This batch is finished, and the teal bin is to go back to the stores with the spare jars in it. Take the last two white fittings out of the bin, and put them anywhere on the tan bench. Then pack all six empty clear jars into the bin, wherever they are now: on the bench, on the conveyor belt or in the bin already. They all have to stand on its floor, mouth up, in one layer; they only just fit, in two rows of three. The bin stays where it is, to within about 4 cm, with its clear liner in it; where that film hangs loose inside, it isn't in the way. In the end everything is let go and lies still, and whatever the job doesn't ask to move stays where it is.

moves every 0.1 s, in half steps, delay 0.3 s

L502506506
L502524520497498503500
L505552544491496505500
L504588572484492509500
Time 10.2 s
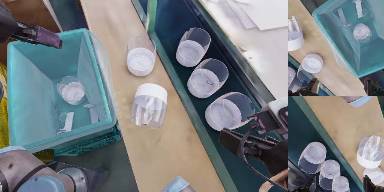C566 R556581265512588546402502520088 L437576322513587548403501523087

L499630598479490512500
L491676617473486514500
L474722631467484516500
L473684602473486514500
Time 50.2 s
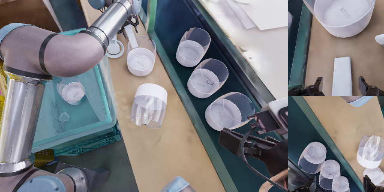C566 R556581265512588546402502520088 L488667424536591481410529466070

L505402396483482507500
L507404394483480507500
L507402390483480505500
L508392379481478506500
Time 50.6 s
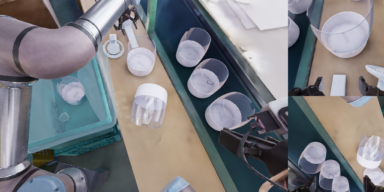C566 R556581265512588546402502520088 L487651412535591478413523457070

L507414402485482504500
L505438430488488503500
L503464460494492502500
L502480479
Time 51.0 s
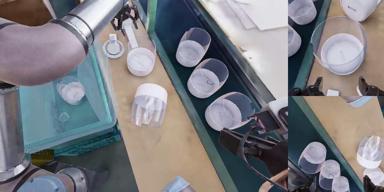C566 R556581265512588546402502520088 L488639399534590474416517448070

L501488489
L500492494
L501496498
hold
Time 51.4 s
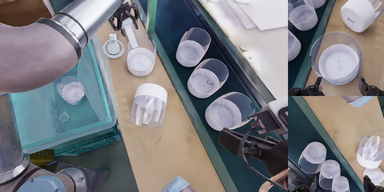C566 R556581265512588546402502520088 L488634392534590472418514445070

hold
hold
hold
L503508453483494505500
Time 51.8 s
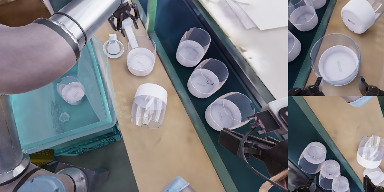C566 R556581265512588546402502520088 L488633391535590472418514444070

L504514365452482514500
L505516317437476519500
L503510339444478516500
L501506383460484512500
L499502434477490507500
L499500467488496503500
L499500484494498502500
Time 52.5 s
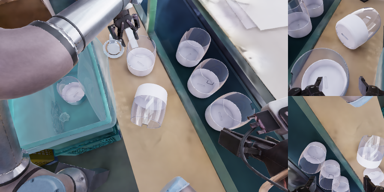C566 R556581265512588546402502520088 L489635375533584457423498437070

L500500492
hold
hold
hold
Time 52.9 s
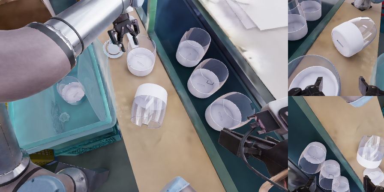C566 R556581265512588546402502520088 L489635369532582452425491435070

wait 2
L504522499
L509560489
L513580482
L511572482
L509554487
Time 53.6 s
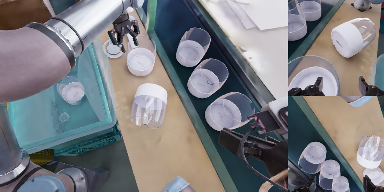C566 R556581265512588546402502520088 L489635368532581452425491435070

L504534493
L503518495
L501510498
L501506498
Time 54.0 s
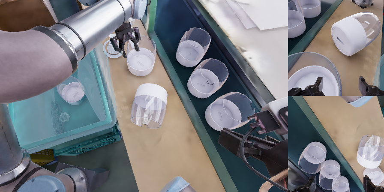C566 R556581265512588546402502520088 L491643367532582452425491435070

L500504500
hold
hold
hold
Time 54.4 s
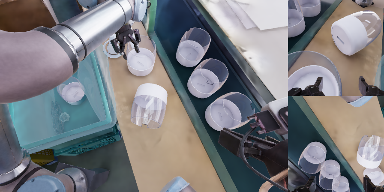C566 R556581265512588546402502520088 L491645366532582452425491435070

hold
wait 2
L500498500500500500460
L500498500500500500460
L500498500500500500460
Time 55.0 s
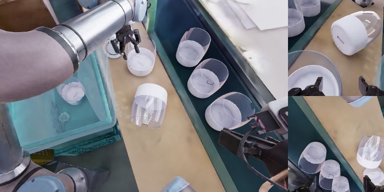C566 R556581265512588546402502520088 L491645366532581452425491435070

hold
L500500500500500500460
L500500500500500500460
L500500500500500500470
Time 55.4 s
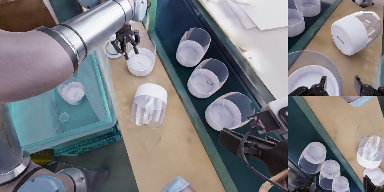C566 R556581265512588546402502520088 L491645366532581452425491435056

L500498500500500500470
L500498500500500500481
L500498500500500500491
L489482512502500499491
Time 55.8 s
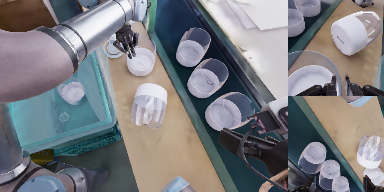C566 R556581265512588546402502520088 L491645366532581452425491435014

L476466524502500499491
L450436508
L426412490500504500491
L410398455
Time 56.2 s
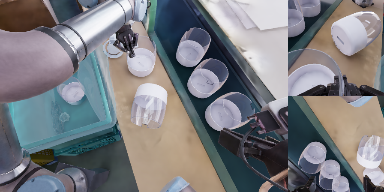C566 R556581265512588546402502520088 L491644366532581452425491435009

L401388427500506500491
L397388403499506498491
L420416417
L420418411499506498491
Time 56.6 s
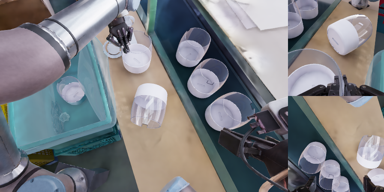C566 R556581265512588546402502520088 L483635366532582452424491435009

L418418405
L409410395500506500491
L402402385
L423424408
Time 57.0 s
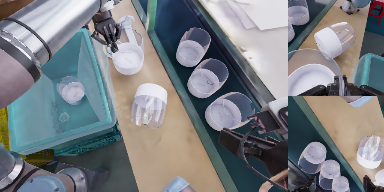C566 R556581265512588546402502520088 L472624355531581451423491437009

L421422407500504500491
L443444433
L461462453
L477478471
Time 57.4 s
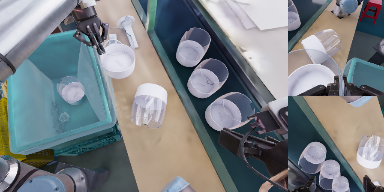C566 R556581265512588546402502520088 L462613343530581450422491439009

L487490485
L493496492
L496498495
hold
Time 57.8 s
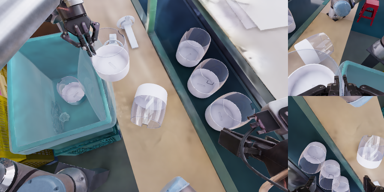C566 R556581265512588546402502520088 L456607337530581450421491439009

hold
hold
hold
hold
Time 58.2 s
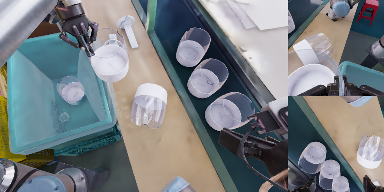C566 R556581265512588546402502520088 L456607336529581450421491440009

L477506494505500503491
L418524470511498509491
L341548434522494519491
L271576392529492529491
L303566403526492526491
L284580380528490531491
L296584372526490532491
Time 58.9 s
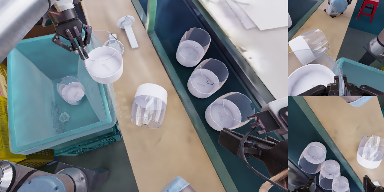C566 R556581265512588546402502520088 L447609333527584453422491439009

L325576385521490529491
L372556412514492521491
L421536444510496514491
L458520471504498507491
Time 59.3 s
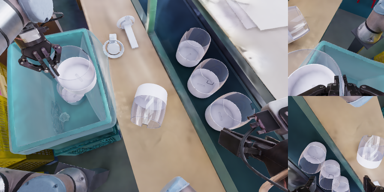C566 R556581265512588546402502520088 L421619319518592465425489434009

L479510485
L492504494
L495502497
L498500501
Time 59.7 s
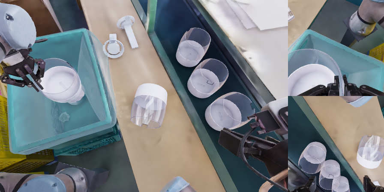C566 R556581265512588546402502520088 L409624310512594469428487432009

hold
hold
hold
hold
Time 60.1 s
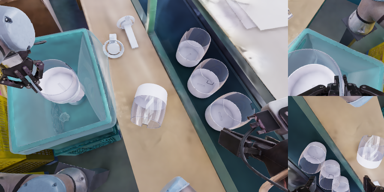C566 R556581265512588546402502520088 L408625310511595470428487432009

L504510507
L508538519499500498491
L513584536496500495491
L520640548493500492491
L525696555490502488491
L530746552487502485491
L523702535488502489491
L526728519488500487491
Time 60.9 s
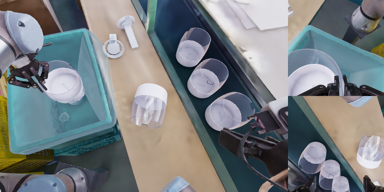C566 R556581265512588546402502520088 L409630313512594469428487432009

L528748496487500485491
L522700489490500488491
L524720468488500487491
L525728443488500487491
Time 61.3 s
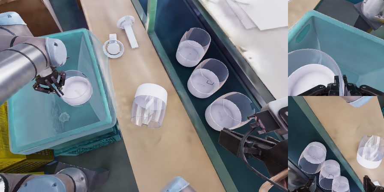C566 R556581265512588546402502520088 L412660320518592464426488433009

L526738419485500486491
L521686429488500489491
L520674417490500488491
L518650413490500488491
